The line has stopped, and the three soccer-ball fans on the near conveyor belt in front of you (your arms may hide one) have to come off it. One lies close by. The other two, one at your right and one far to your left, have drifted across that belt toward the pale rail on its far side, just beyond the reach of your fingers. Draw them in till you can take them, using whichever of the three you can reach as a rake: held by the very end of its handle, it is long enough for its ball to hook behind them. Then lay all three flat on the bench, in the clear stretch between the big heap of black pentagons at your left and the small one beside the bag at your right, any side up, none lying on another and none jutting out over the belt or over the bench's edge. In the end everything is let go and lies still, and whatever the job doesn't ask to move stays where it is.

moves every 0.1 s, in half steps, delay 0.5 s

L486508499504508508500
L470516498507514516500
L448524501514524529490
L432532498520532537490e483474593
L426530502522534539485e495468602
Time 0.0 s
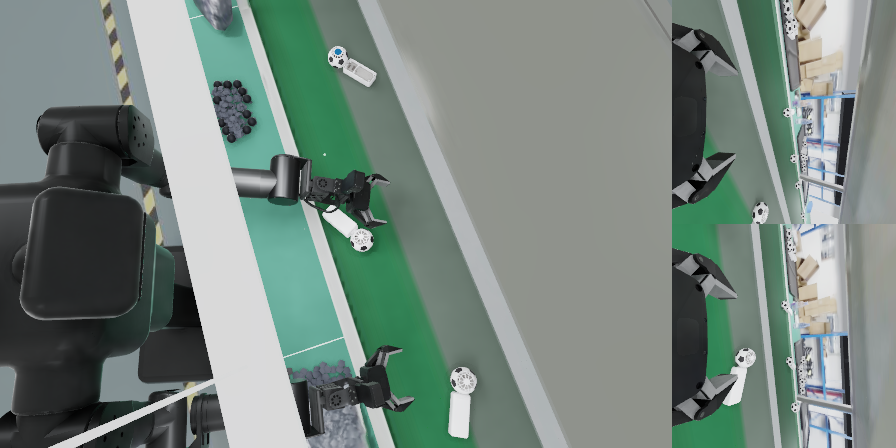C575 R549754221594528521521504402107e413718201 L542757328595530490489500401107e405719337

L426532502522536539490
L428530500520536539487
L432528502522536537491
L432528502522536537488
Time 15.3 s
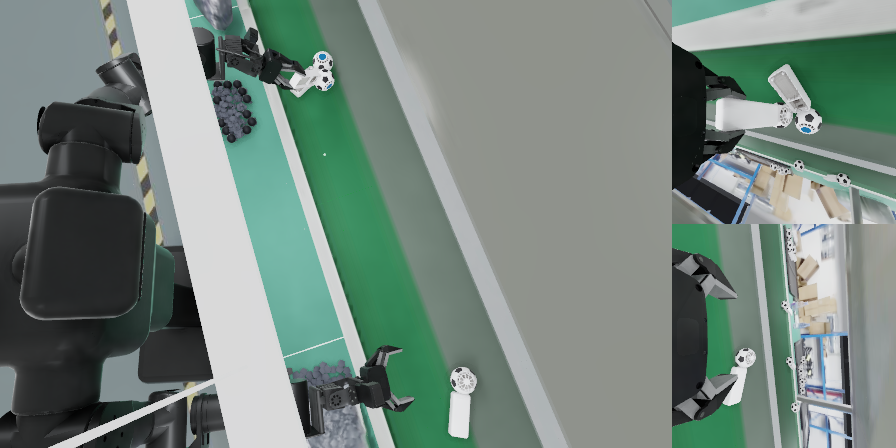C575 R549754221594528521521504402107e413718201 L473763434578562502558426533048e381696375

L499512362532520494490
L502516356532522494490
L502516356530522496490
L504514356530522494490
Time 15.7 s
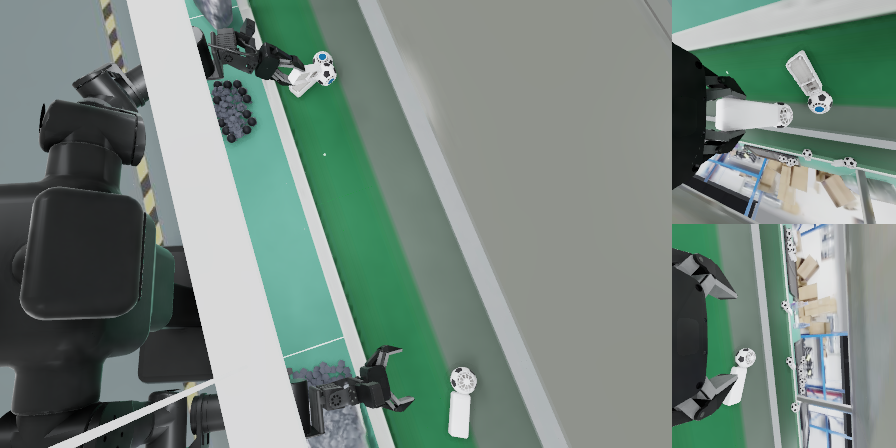C575 R549754221594528521521504402107e413718201 L474750420580560504558421519048e369699366

L504514356530522494490
L502516354530522494490e454476456
L504514354530522494490e457472472
L498518348530524498490
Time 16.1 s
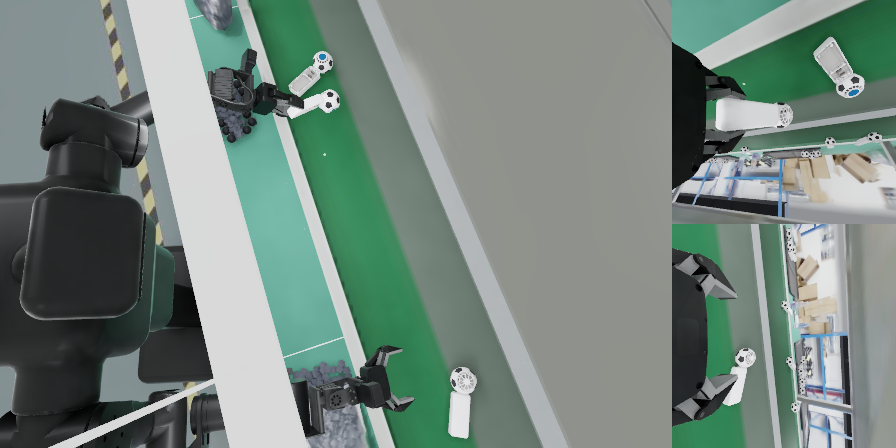C575 R549754221594528521521504402107e413718201 L474753393582556506557418490048e359702349

L502516350530522496490
L504514352530522494490e487492475
L504514352528522493490e494496494
L502518352530524496490
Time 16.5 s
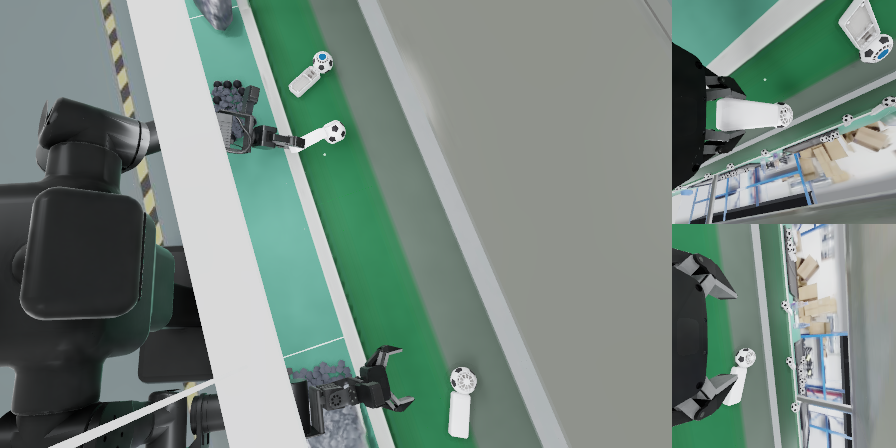C575 R549754221594528521521504402107e413718201 L475757366586551507549422461048e352701337

L502520354530522496490
L506516356528520495490e523520489
L506516356528520495490e532528502
L508514354532526494490
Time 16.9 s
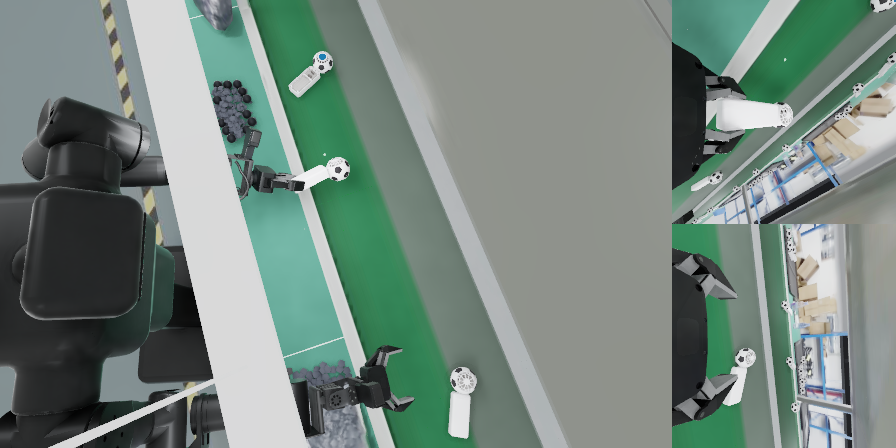C575 R549754221594528521521504402107e413718201 L476760338588546505539434436048e349700331

L510514354532524494490
L510514358530522494490
L510512356530522494490e561540487
L512512358530520494490e570542494
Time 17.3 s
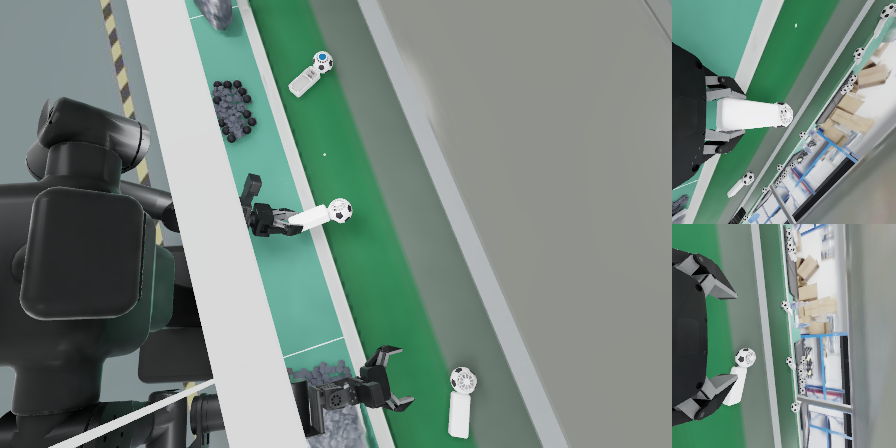C575 R549754221594528521521504402107e413718201 L476764311590544503526451417048e351702327

L514508355532524492490
L513512361530524492490
L511516366528522493490e588534469
L511538412518512495490e597534491
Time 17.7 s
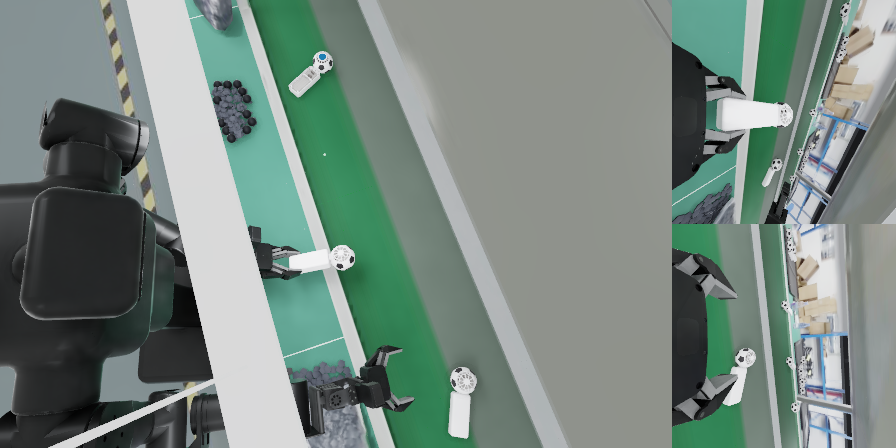C575 R549754221594528521521504402107e413718201 L476768283591541499511473404048e360708322

L515548449510510495490
L513548483506504496490
L511532491e556512499
L508512494
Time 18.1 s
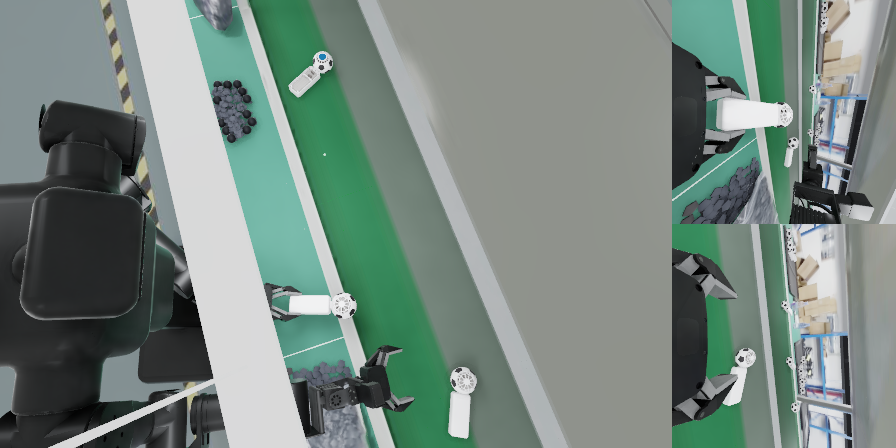C575 R549754221594528521521504402107e413718201 L476773256592540494496495400048e373714317

L508500498
L506496500
L504498502
L502498500
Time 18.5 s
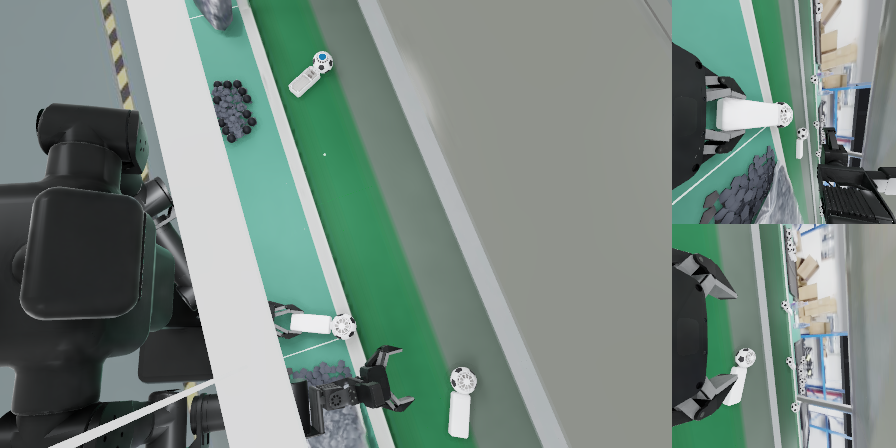C575 R549754221594528521521504402107e413718201 L477783250592538493492499400048e386718316

L502496500
hold
hold
hold
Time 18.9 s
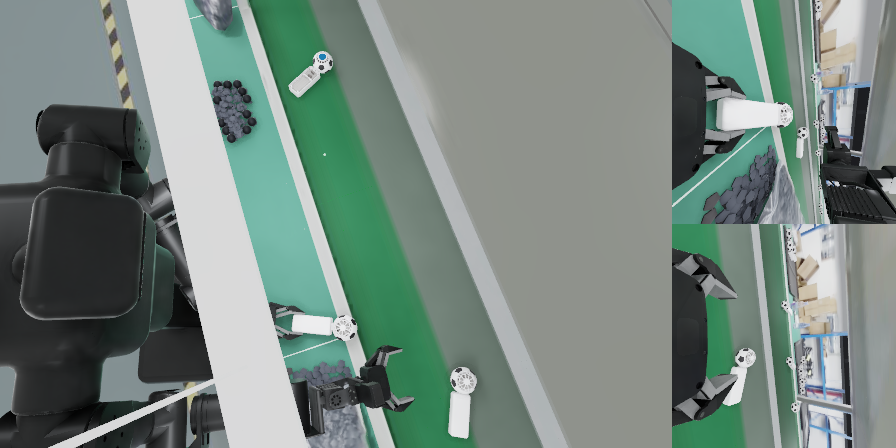C575 R549754221594528521521504402107e413718201 L477783249592538492491500400048e389719316

hold
L500500500500500500533
L500500500500500500533
L500500500500500500527
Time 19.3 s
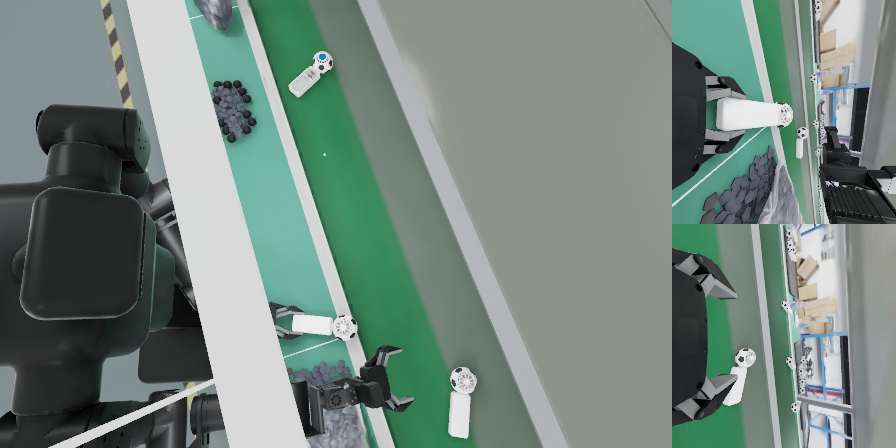C575 R549754221594528521521504402107e413718201 L478783249592537492492500400048e389719316

L500500500500500500509
hold
hold
hold
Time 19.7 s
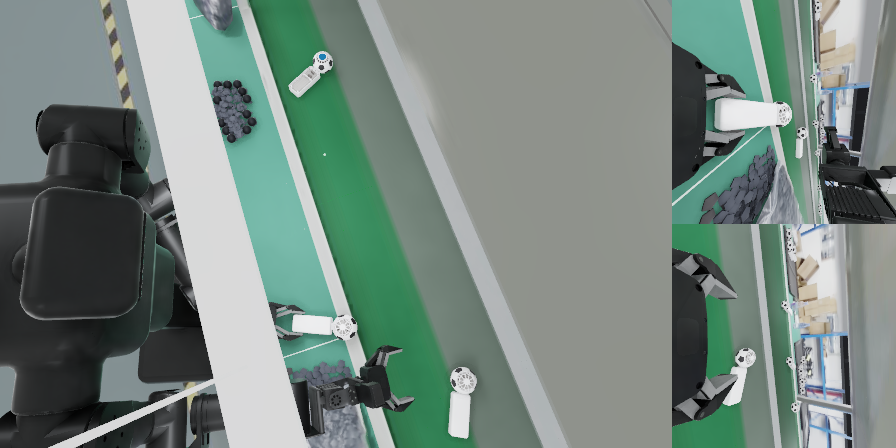C575 R549754221594528521521504402107e413718201 L478783249593537492492500400070e389719316

hold
L496478502
L494456502
Re504496470 L487424513
Re506494460 L483404525500498502500e478498575
R472502499496500502500 L496424574498492504500e485494595
R444504499498504504500 L512450611496490506500
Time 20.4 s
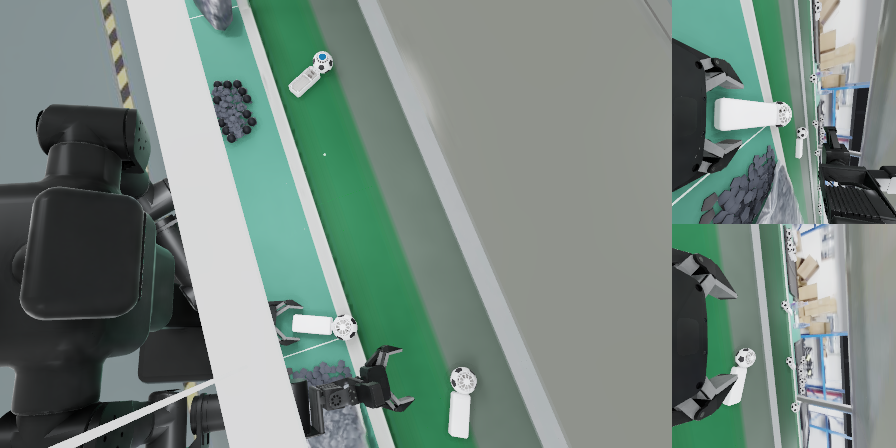C575 R549754221594528521521504402107e414718200 L478781249593537492492500400079e388719318

R396512494497508510491 L522476645498486506500
R364514491497510512491e385482442 L520482649498486506500
R348518494497510512487e377468435 L520486649500486508500
R346522502495506514492 L522484647500484508500
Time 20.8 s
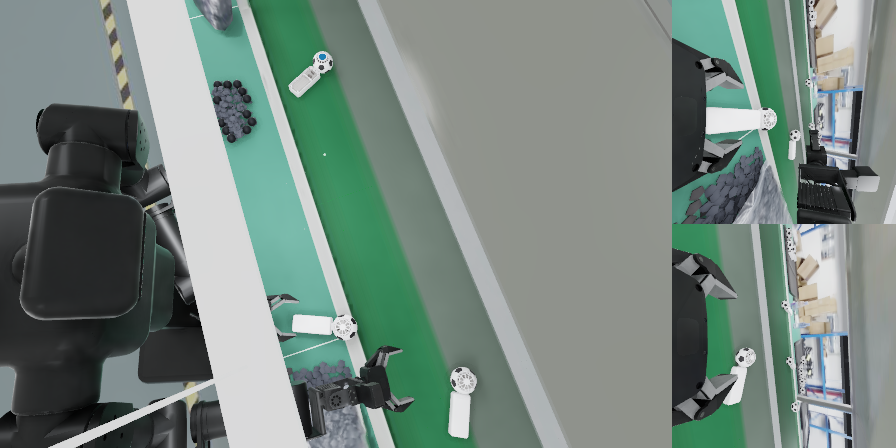C575 R548753221594528521521504402107e410718196 L476765255592539494494499400079e384718330

R347520508499508514490 L522482647500484506500
R347520508499510514493 L522482647500486506500
R353524522499510512491e401446481 L520484649500486508500
R358528539501512510494e417446488 L518484649500484508500e481450563
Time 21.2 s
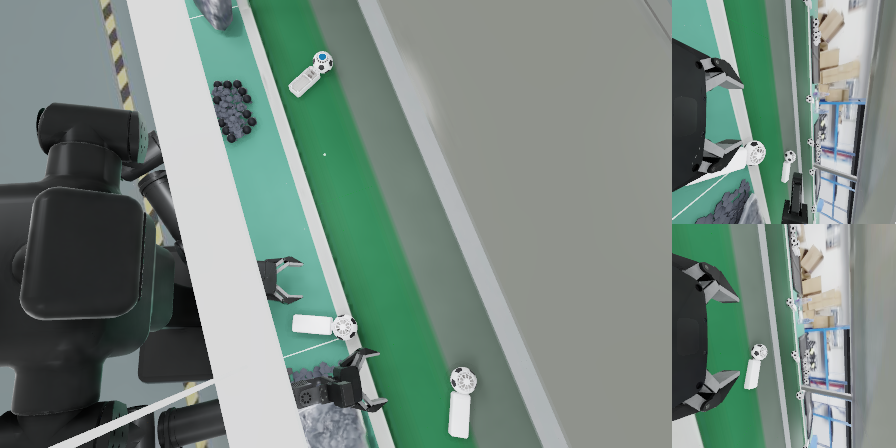C575 R526754218593533513513502401096e392715192 L481761284590544502504497400079e381713348

R372534563502512506495 L512486649500482506500e479448557
R386540580504512502500 L504492650498482508500
R405544595506512500500 L498496650499482510500
R417548598504514500500e502510532 L496494652499480510500
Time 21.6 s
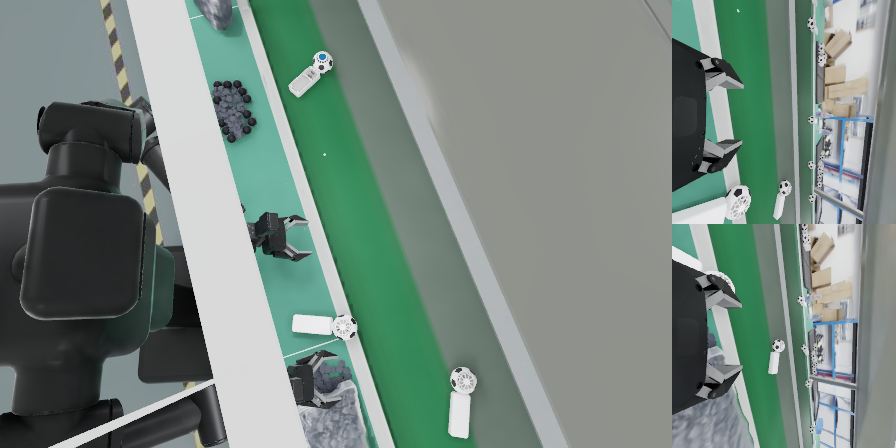C575 R498756218592539504505499400085e371707189 L485758313586549511515495401079e378705364

R439550597506510500500e527526521 L490500650499480510500
R457554594504502500500 L486504651499480510500e482446533
R474546567 L476510651499478512500e479450525
R483538549e540526504 L470512653499476512500
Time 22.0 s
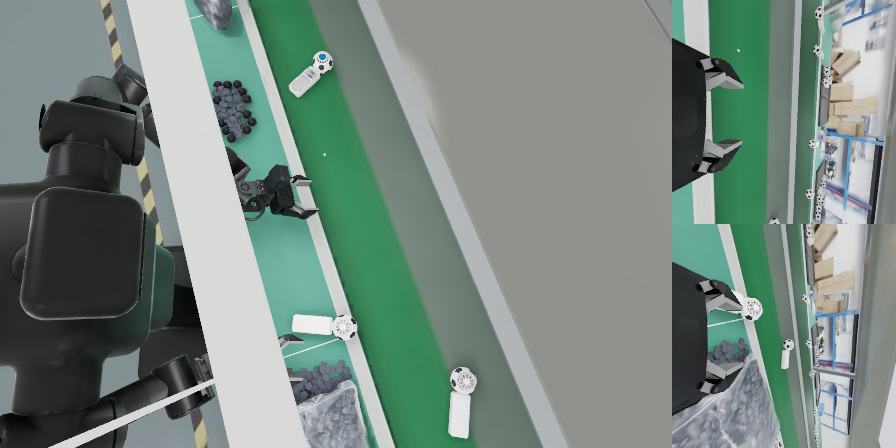C575 R478761231592538496496498400081e361703194 L487756342581554521528494404079e376694375

R489522521e539522476 L468514651499476512500
R494510508 L466514650497476512500
R490508497 L466514648497478512500
R488510495e522506469 L466514650499478514500
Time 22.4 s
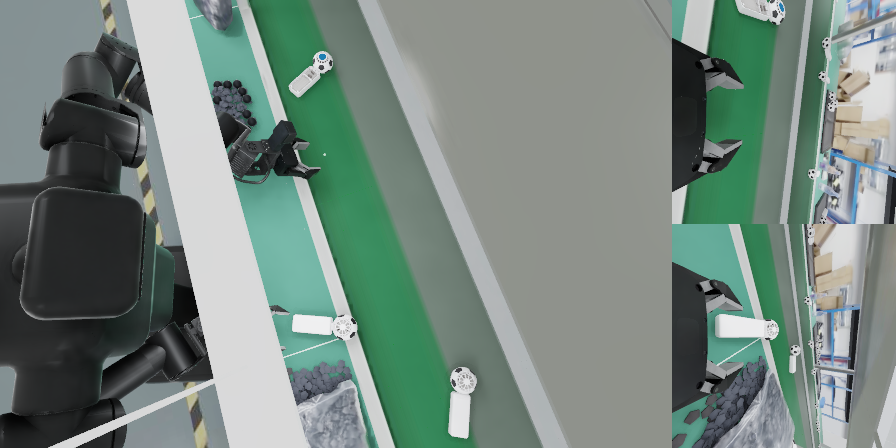C575 R469770248593536492492499400081e364706201 L485757371573561530542494410079e374683384

R488510495e526508463 L466512650499476514500e504490506
R492506498 L470510649499476512500e510498505
R492506498 L475522635498478508500
R492506496 L478534621500484506500
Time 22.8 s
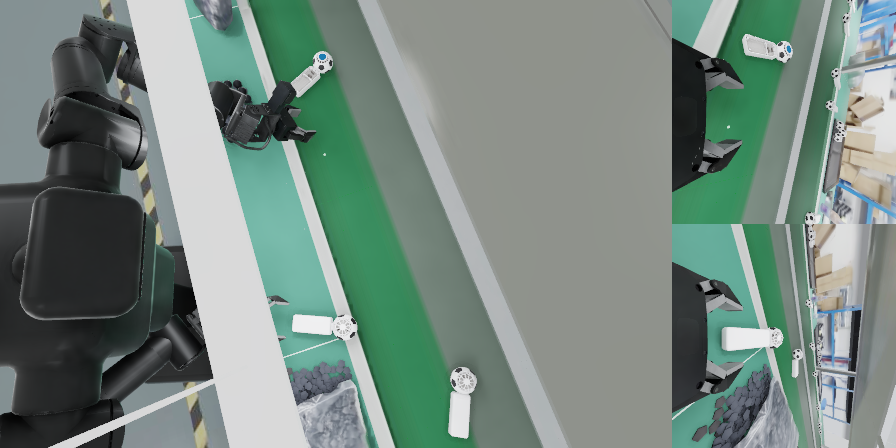C575 R469771251593536492492499400081e369709200 L479760399562568539557495418079e373676387

R494504496e523506473 L483554595500490504500
Re527508473 L486568573
R504498502 L493558550
L496544536
